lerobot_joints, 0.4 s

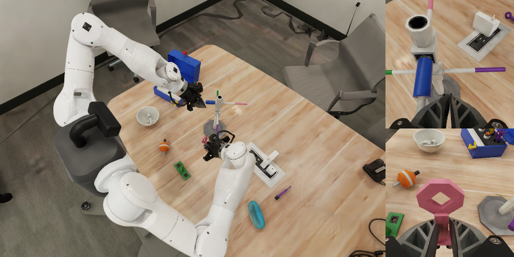R joints -54 -36 53 -100 19 18 74, 385 -104 187, -3 73 -68, 99 11 8, 12. L joints -47 -60 57 -112 -129 14 6, 477 40 260, 47 -44 -76, -68 -73 0, 0. Camera 44 -447 1146, 31 41 -86, 79 -61 0
{"right_j1.pos": -54.4, "right_j2.pos": -36.2, "right_j3.pos": 53.4, "right_j4.pos": -100.2, "right_j5.pos": 18.9, "right_j6.pos": 17.7, "right_j7.pos": 74.5, "right_grip.pos": 14, "left_j1.pos": -47.1, "left_j2.pos": -59.7, "left_j3.pos": 57.4, "left_j4.pos": -112.2, "left_j5.pos": -129.1, "left_j6.pos": 13.7, "left_j7.pos": 6.5, "left_grip.pos": 0}

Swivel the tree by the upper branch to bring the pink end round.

{"right_j1.pos": -54.4, "right_j2.pos": -36.2, "right_j3.pos": 53.4, "right_j4.pos": -100.2, "right_j5.pos": 18.9, "right_j6.pos": 17.7, "right_j7.pos": 74.5, "right_grip.pos": 0, "left_j1.pos": -45.6, "left_j2.pos": -58.7, "left_j3.pos": 59.6, "left_j4.pos": -106.3, "left_j5.pos": -122.0, "left_j6.pos": 15.0, "left_j7.pos": -2.7, "left_grip.pos": 1}
